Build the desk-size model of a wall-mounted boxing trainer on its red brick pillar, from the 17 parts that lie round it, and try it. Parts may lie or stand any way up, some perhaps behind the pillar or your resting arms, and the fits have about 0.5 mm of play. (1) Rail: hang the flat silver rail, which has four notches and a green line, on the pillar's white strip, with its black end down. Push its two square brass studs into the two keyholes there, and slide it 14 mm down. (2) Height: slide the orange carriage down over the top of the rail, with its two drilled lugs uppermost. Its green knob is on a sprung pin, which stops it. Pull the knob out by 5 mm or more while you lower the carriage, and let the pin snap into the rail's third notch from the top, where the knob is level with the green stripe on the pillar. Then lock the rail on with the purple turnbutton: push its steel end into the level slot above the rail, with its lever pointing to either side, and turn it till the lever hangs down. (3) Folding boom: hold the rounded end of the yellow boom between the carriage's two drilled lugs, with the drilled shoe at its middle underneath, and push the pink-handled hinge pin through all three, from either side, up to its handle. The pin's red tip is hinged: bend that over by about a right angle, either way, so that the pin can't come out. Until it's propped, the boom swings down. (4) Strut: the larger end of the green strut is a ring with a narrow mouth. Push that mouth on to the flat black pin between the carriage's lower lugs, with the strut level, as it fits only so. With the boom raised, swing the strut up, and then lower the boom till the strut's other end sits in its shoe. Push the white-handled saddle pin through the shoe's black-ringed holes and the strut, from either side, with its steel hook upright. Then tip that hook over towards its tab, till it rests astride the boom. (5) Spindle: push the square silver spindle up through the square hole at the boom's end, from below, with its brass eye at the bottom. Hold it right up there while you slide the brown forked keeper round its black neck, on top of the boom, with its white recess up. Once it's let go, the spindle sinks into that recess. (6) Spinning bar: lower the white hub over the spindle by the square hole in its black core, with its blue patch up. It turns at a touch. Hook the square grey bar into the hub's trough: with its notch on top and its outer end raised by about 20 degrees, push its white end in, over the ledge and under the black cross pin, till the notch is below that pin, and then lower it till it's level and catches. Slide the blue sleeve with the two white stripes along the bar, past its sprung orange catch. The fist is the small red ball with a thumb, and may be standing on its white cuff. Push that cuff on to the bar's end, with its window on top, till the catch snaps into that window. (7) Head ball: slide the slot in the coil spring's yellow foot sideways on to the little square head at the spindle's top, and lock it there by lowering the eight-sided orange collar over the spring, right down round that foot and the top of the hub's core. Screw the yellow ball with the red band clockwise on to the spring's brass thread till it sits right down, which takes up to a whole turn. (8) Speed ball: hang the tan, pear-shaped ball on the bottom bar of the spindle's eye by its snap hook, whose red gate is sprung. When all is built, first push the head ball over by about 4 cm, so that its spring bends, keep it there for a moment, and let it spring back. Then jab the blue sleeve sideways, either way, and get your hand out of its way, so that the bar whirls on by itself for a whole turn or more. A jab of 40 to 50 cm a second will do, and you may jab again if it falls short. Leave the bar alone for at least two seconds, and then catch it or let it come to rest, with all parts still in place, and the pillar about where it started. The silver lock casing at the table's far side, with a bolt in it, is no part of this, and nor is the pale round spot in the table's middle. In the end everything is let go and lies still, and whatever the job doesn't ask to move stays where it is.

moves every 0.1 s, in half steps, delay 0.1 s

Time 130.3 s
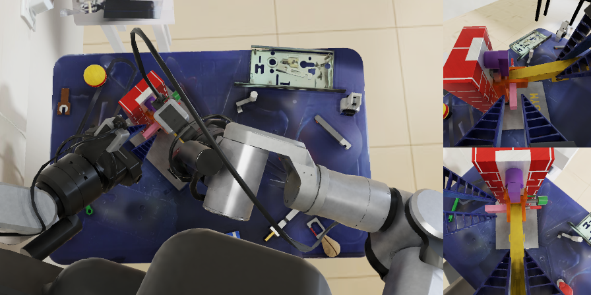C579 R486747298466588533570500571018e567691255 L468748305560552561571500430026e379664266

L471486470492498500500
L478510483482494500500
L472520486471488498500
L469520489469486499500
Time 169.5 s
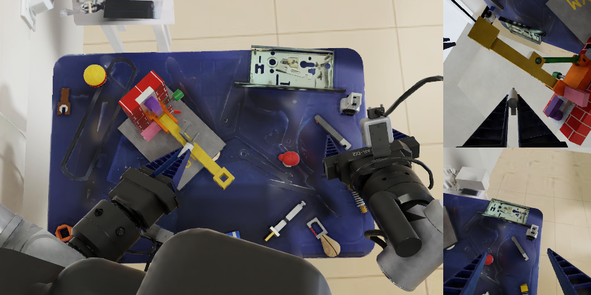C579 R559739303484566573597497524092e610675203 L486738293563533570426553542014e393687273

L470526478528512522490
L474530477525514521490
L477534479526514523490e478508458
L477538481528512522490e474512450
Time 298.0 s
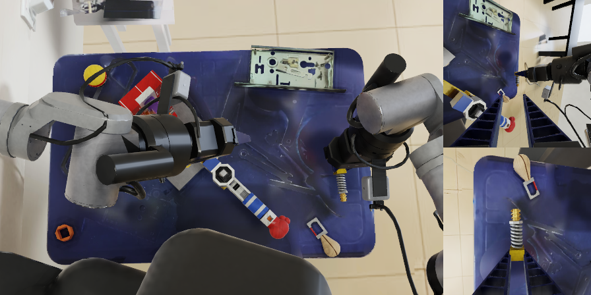C579 R558771289486595471402483493020e587686245 L511721296564572528573432506032e400667288

R459454528494532518490 L531540530530500489500e513588475
R459454528494532518490 L530542534531498491500
R461454525492532518490 L514528517515498494500
R459454526492532518490 L502514500
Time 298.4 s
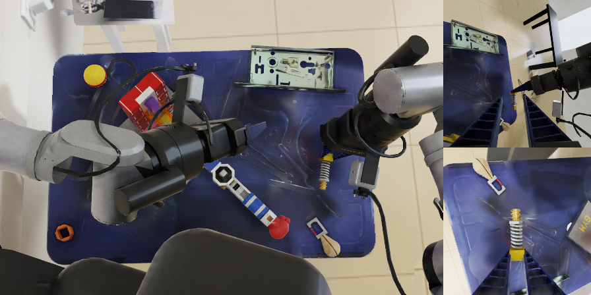C579 R550762294467590472406471518020e586685247 L517728303569558543568427490032e402682284

R459456528492530518490
R459456526492530520490
R461456525490530521490e503490505
R460458523490528521490e503490503
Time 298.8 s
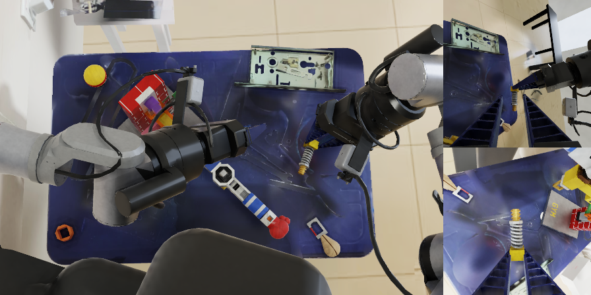C579 R541753299448582476418460541020e585684248 L517728303569558543567427490032e402684284

R465460525490528519490
R463460525488528521490
R477476516493516514490
R480480513494514512490
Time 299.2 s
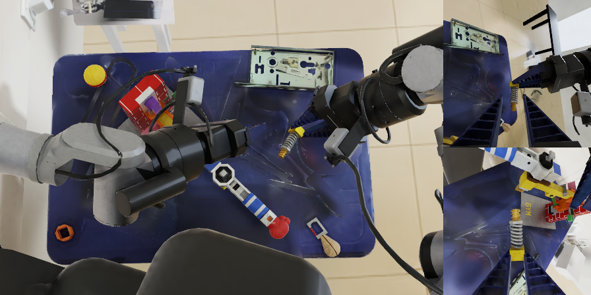C579 R534746303433572481434454559020e585684248 L517728303569558543567427490032e402684284

R473476514493518514490
R473476514493516516490
R483484508496508509490
R488488509497508507490
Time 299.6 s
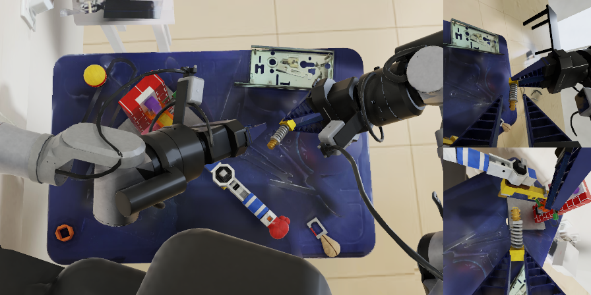C579 R529742305426565485444452568020e585685248 L517728303569558543567427490032e402684284

R484486510496508509490
R483486508496508509490
R487488507497508507490
R489488507499506506490
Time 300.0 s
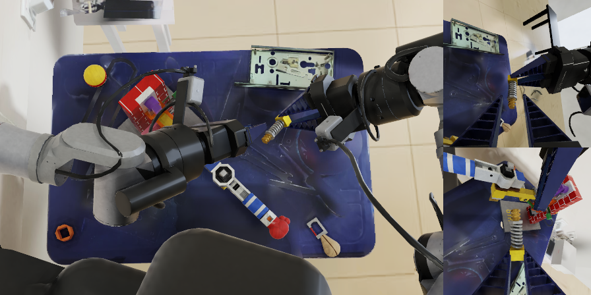C579 R527740307422561488451452573020e584686248 L517728303569558543567427490032e402684284

R491488506497504505490e504492501
R489488507497506505490e505490503
R493492506497506505490
R494494501
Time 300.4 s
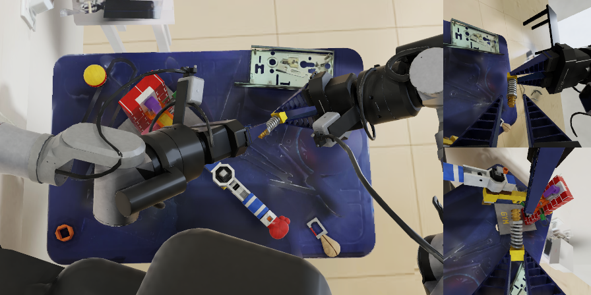C579 R525738308419558490456451575020e585685247 L517728303569558543567427490032e402684284

hold
R498496500
R498496500
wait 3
L510510506
L522520514
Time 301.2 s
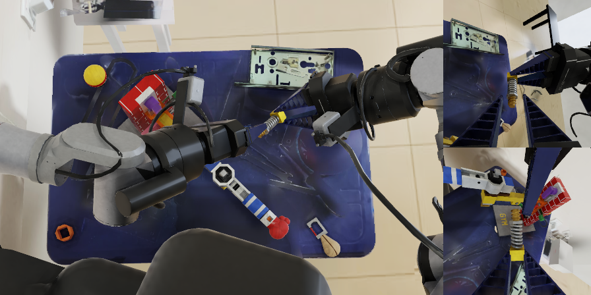C579 R525738308418557491457451576020e585685247 L518729303569558543567427490032e403684284

L526524515
L524520515
L519518512
L515514511
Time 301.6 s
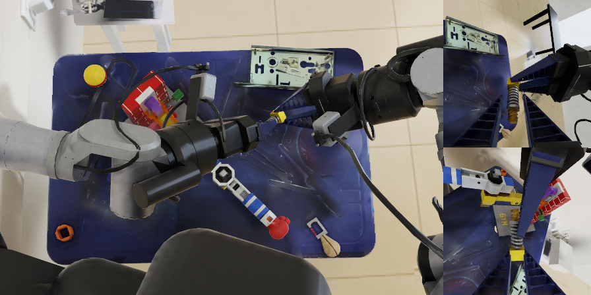C579 R525738308418557491457451576020e585685247 L522733306569558543567427491032e407687284

L510508506
L510504506
L510504506
L509506504
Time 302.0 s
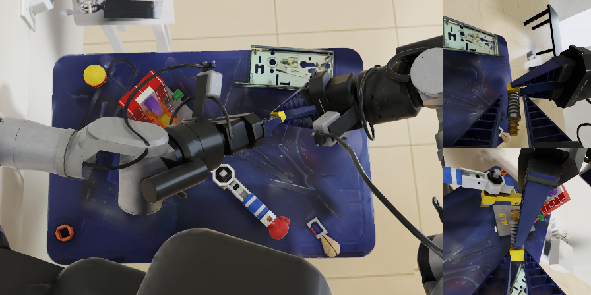C579 R525738308418557491457451576020e585685247 L525735308569558543567427491032e409689285

L509506504
L509506504
L509506504
L507504503
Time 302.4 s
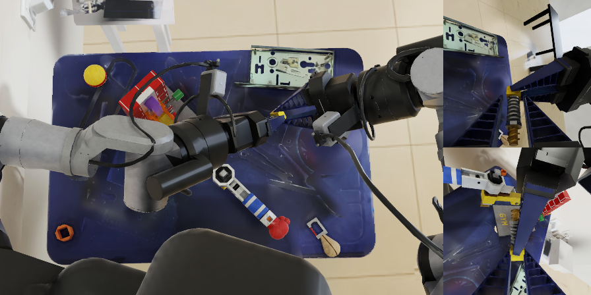C579 R525738308418557491457451576020e585685247 L526737309569558543567427491032e411690285

hold
hold
hold
hold
L502498500500502500468
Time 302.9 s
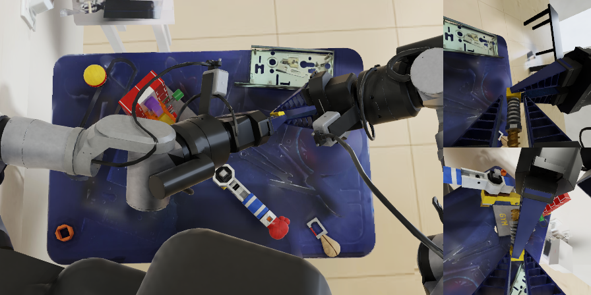C579 R525738308418557491457451576020e585685247 L527737309569558543567427491032e412690285

L500500500500502500468
L498500502500500500481
L498500502500500500481
L498500500500500500481
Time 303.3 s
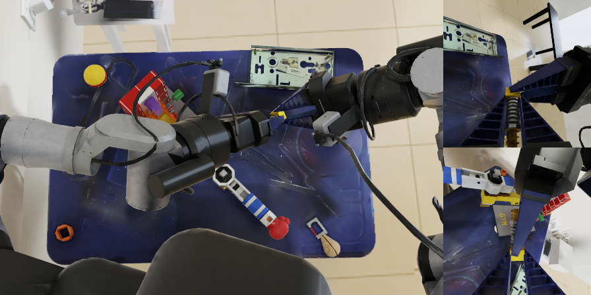C579 R525738308418557491457451576020e585685247 L527737309570558543567427490020e412690285

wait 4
R500500500500500500514
R500500500500500500514
R500500500500500500510
hold
hold
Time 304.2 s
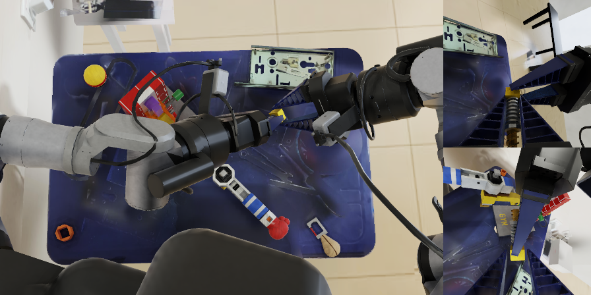C579 R525738308418557491457451576032e585685247 L527737309569558543567427490020e411689285

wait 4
L498496498
L495494495
L483490489494498501490
L476488485486496503490
L474488485477494507490
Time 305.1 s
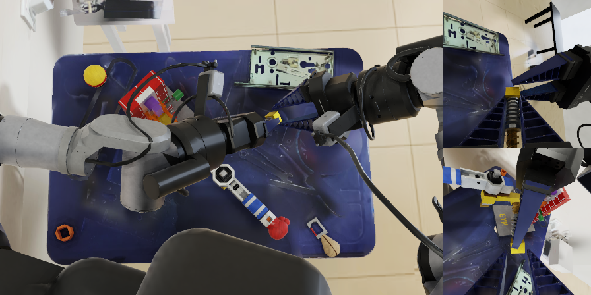C579 R525738308418557491457451576032e585685247 L524736307568560541568427494020e410688286

L472488484472492511490
R506496501 L473486488472490511490
R513492503 L472486486470488511490
R538476504504500499500 L473488488472488513490
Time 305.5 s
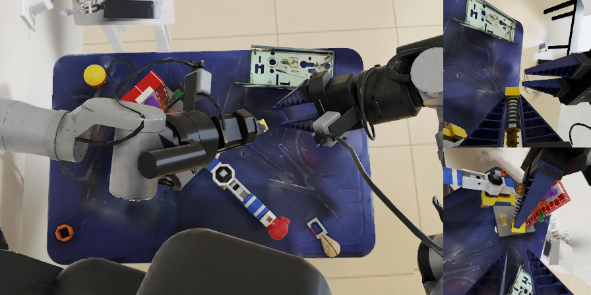C579 R525737308418556490457451576032e585685247 L518735303560574530574434515020e409680289

R556464502504498499500e526466498 L473488490476490512490e502482510
R542472503e520470499 L483492496485492507490e500494502
R537482483513494495500 L485492495485490507490
R543476462523488495500 L476494487478490511490
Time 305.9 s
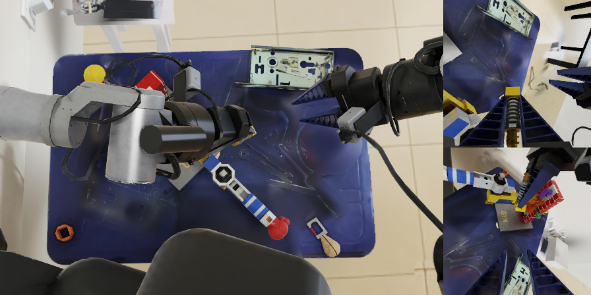C579 R534731308419557491455448573032e589680246 L513733300552583521577444531020e409676291

R536478467520490497500 L485492495483492508490
R532478468520490497500 L481494498484490510490
R540472460524486497500 L477494489480488513490
R534478468520490497500 L485492495486490509490
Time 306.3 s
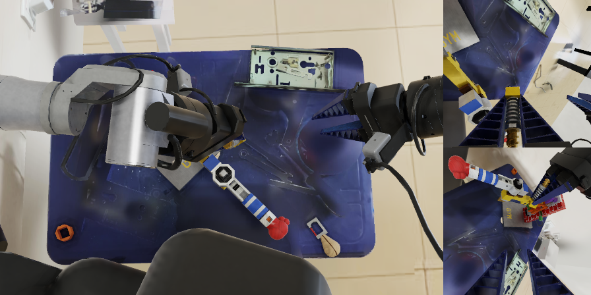C579 R542726300421561494448439559032e598678236 L508733297544589511578456544020e410673293

R532478468520490497500 L482492494484490512490
R541474462524486497500 L477492489481486515490
R534478470518490496500 L486492493486490509490
R513492485506496499500 L481494490484490512490
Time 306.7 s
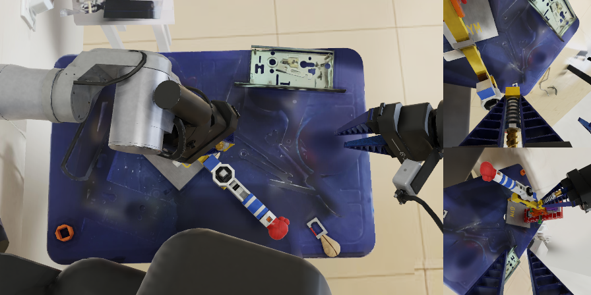C579 R549721293423563497442432544032e604675227 L503731295535594503577470555020e413671294

R503498495 L472494486480484519490
L474490485478484521490e523500509
L478492486482486519490e520502508
L486494493488490511490
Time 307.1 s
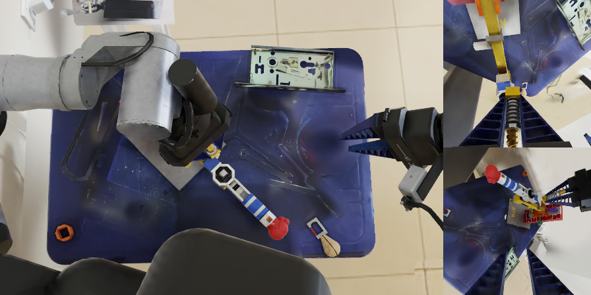C579 R550720292423564497441431542032e605675225 L498730291522597491574489567020e416670296

L496502493493494506490
L504508489497496503490
L506508488497498503490
L506508490
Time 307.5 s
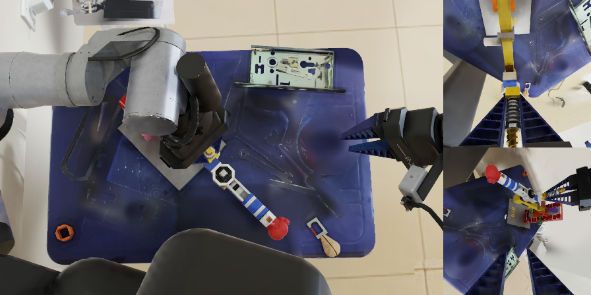C579 R550720292423563497441431542032e605675225 L497731289518597487571496570020e418670296

L504508491498498502490
L504508491499498504490
L504506489497500503490
L503504493
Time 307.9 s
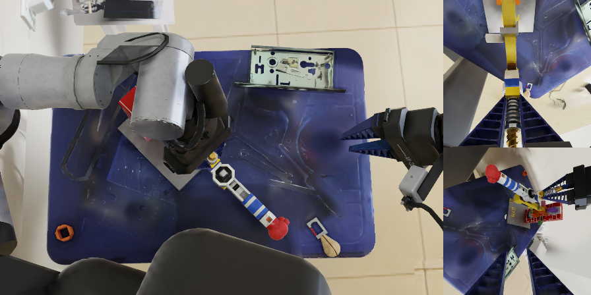C579 R550720292423564497441431542032e606675225 L498732287516598486570498571020e420671297

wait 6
L502502498
L505504497498500498490
L507504494497500497490
L506504492497500497490
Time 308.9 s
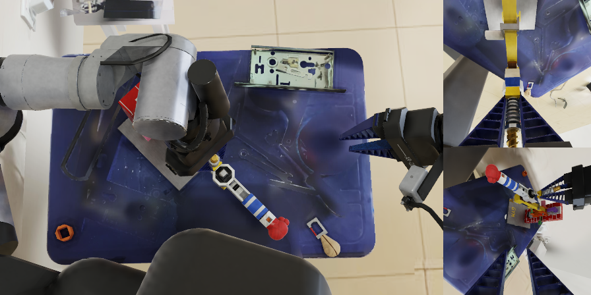C579 R550720292423564497441431542032e606675225 L499733286517597484570499571020e420672297

L505502495
L505502497
L503502497
L502504498
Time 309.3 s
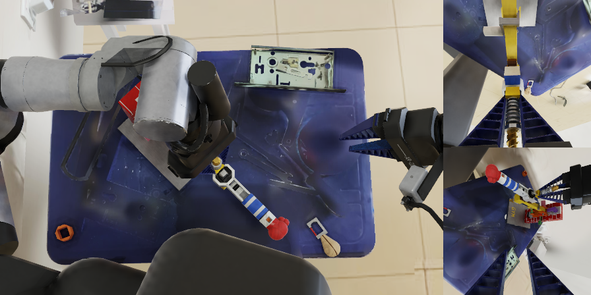C579 R550720292423564497441431542032e606675225 L500733285518597483570499571020e420673297

L500504500
L500504500
L500506500
L500500500
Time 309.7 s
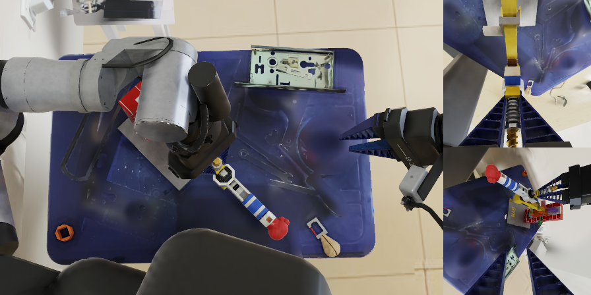C579 R550720292423564497441431542032e606675225 L500734285518597483570499571020e421673296

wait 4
L500498500
hold
L502498498
L502498498498500498490
L502498498
L504498499
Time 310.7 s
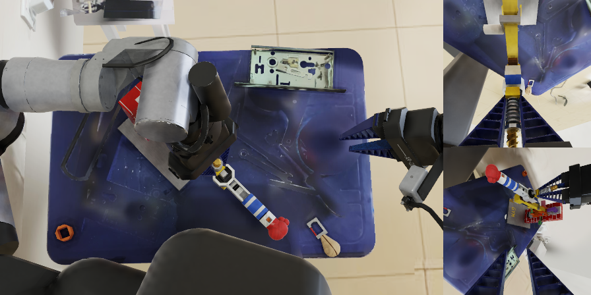C579 R550720292423564497441431542032e606675225 L500734284518597482571500571020e421673297

L505498497
L509498494
L510498491
L508500492
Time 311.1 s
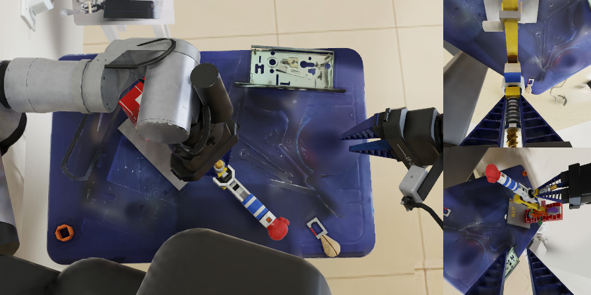C579 R550720292423564497441431542032e606675225 L501734284519597482570500571020e421673297

L508500492
L507498494
L505498495
L505498497
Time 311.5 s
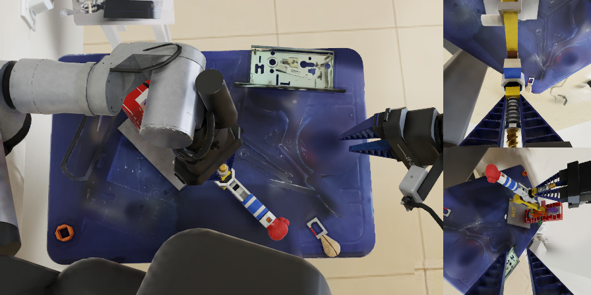C579 R550720292423564497441431542032e606675225 L502734282519597482570500571020e423674297

L505498497
hold
hold
hold
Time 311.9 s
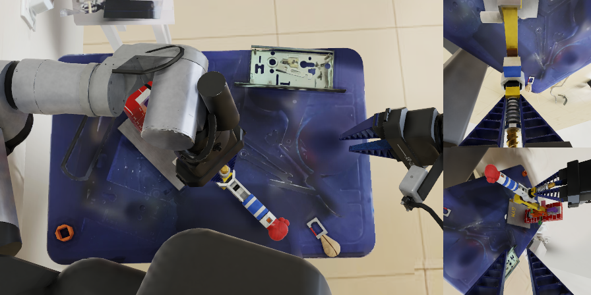C579 R550720292423564497441431542032e606675225 L503734282519597482570500571020e423674297

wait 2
L502500498
hold
L502500498
L503500497
L505500495
L505500495
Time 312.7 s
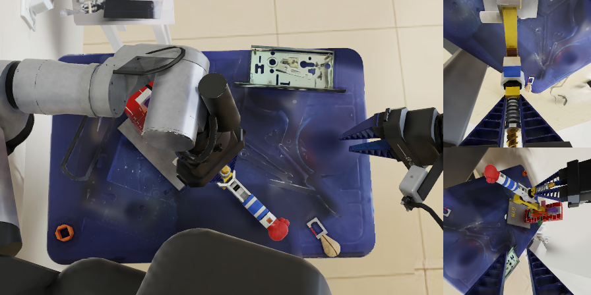C579 R550720292423564497441431542032e606675225 L503734282518597483570499571020e424674297

L500500500
hold
hold
hold
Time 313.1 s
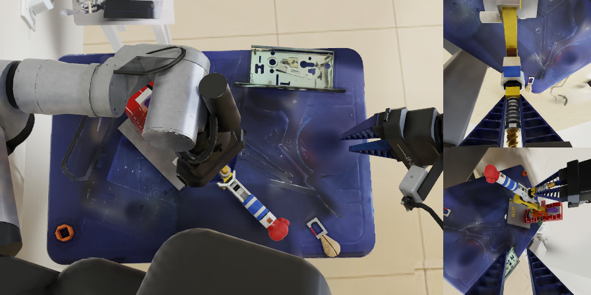C579 R550720292423564497441431542032e606675225 L503734282518597482571499571020e424674297

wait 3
L502500500500500500531
L500500500500500502531
L500500500500500502523
L498502500502500502505
hold
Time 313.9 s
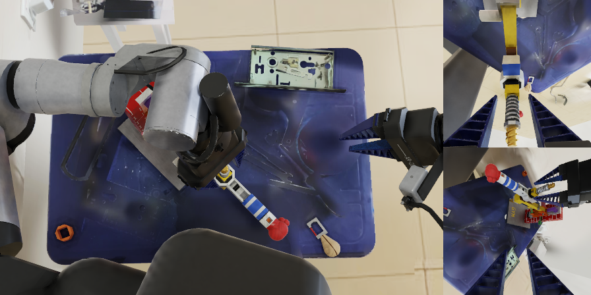C579 R550720292423564497441431542032e606675225 L503734282518597482570499571049e424674297

hold
hold
L498492502
L497484505
L487458513500502498500
